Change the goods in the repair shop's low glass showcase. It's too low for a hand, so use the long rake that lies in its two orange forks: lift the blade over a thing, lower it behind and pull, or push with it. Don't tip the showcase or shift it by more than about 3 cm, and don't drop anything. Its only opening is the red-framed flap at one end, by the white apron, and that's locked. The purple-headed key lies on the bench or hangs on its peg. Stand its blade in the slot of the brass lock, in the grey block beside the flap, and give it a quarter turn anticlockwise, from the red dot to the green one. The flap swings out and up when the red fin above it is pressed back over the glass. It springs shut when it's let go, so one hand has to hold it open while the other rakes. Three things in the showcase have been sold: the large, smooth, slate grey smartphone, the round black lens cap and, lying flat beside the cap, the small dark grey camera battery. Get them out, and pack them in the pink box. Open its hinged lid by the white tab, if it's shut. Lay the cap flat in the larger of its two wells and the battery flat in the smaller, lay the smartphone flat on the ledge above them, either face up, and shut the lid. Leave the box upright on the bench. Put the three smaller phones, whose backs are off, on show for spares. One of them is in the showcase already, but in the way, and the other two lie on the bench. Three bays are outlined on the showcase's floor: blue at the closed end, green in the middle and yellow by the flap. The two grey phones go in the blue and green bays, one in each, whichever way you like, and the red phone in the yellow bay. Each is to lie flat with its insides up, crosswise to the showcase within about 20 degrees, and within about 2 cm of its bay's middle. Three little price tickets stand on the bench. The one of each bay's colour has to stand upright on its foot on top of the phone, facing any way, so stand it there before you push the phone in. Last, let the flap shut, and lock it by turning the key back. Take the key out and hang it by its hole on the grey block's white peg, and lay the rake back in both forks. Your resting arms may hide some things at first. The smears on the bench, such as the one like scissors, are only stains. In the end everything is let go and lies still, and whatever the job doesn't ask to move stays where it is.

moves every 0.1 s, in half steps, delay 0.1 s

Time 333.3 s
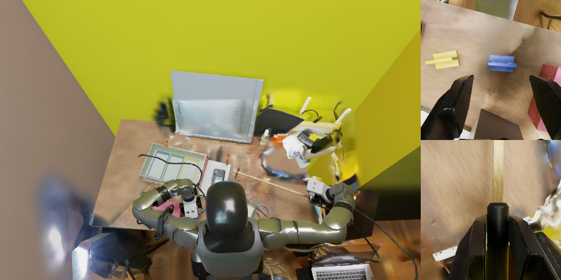C560 R597761334470595513541500591018e588701294 L470775323506592462402499482057e433719315

L495504496
L495504496
L495504496
L494502499
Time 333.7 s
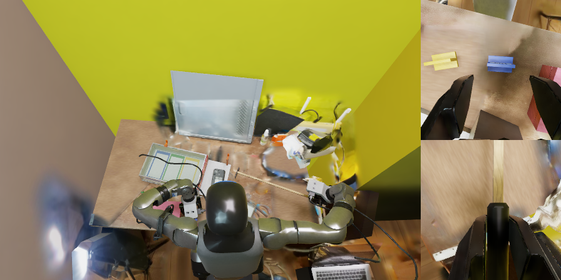C560 R597761334470595513541500591018e588701294 L470775323505592462402499483057e433718315

L494502499
L494502499
L494502499
L494502499
L496502498
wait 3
L499508496498502501500
L501514494
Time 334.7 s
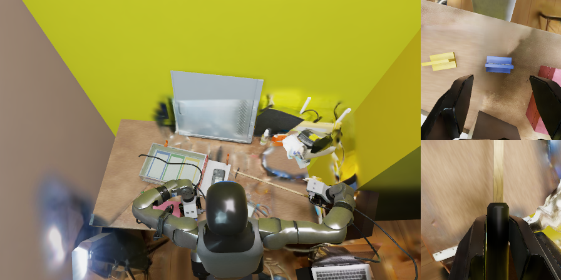C560 R597761334470595513541500591018e588701294 L470775323505592461402498482057e433718315

L502516493500506500500
L501516494500506500500
L501514494500506500500
L500514493500506500500
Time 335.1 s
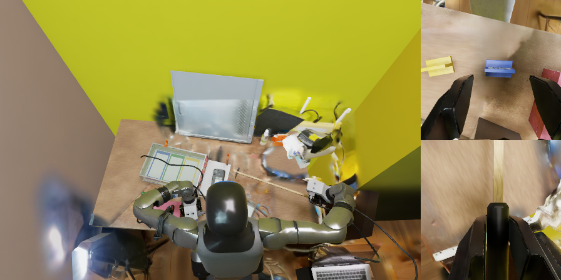C560 R597761334470595513541500591018e588701294 L470778322504592461401498485057e434719316

L501512492
L501508494
L503508498500504500500
L503508498
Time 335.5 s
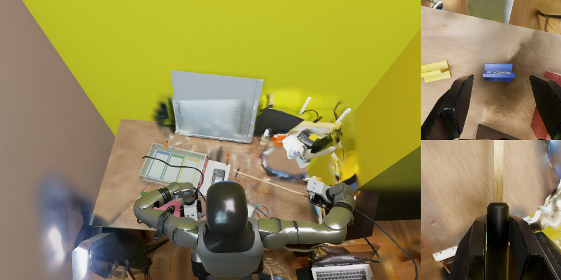C560 R597761334470595513541500591018e588701294 L470780321503592461401498487057e434720316

L502510499
L499510498
L500512497
L500508497
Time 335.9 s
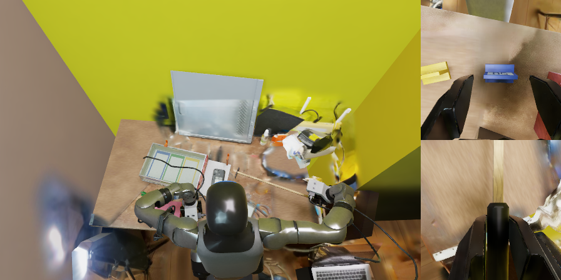C560 R597761334470595513541500591018e588701294 L470781321503592461401498488057e434721316

L500508497
L500508500
L499510498
L500510497
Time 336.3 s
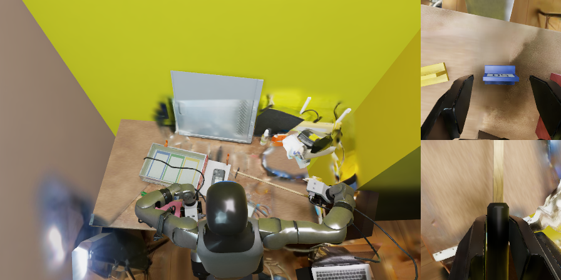C560 R597761334470595513541500591018e588701294 L470783321503592461401498488057e435722316

L500512497
L502508499
L500504500500502500460
L500502500500502500460
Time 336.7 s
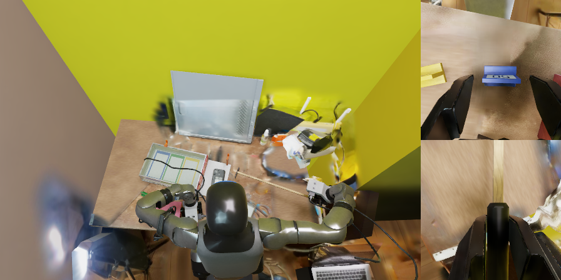C560 R597761334470595513541500591018e588701294 L470784321503592461401498488050e435723316

L502502499500502500460
L502502499500502500468
L502502499500500500468
L502502499500500500468
